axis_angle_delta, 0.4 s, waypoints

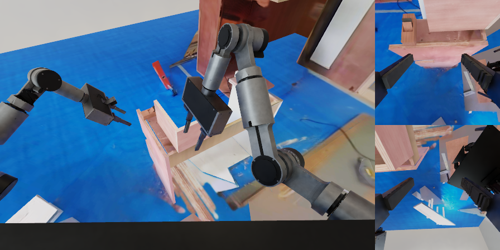R 484 -14 825, -12 23 -97, -90 -44 0, 71. L 659 258 739, 27 -51 -82, -88 -47 0, 71. Base. Camera 143 1 1281, 66 0 -75, -1 -100 0

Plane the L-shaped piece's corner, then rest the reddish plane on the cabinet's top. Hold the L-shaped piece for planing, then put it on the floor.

right position: 0.0 0.0 0.0; gripper: 7.0
left position: 0.0 0.0 0.0; gripper: 7.0
base: 1.8 -0.9 0.6
